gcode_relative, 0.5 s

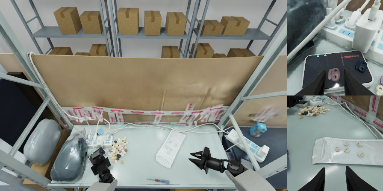R 480 -216 132, 45 78 -43, 87 -50 0, 29. L 514 345 35, 75 52 -40, 57 -82 -1, 26. Base. Camera 161 62 944, 71 -1 -71, 0 -100 1

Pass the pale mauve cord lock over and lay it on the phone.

T1 G91 G1 X0.0 Y0.0 Z0.0 A0.0 B0.0 C0.0 S30.1
T2 G91 G1 X-32.7 Y-15.2 Z57.0 A0.9 B-0.5 C0.7 S26.5
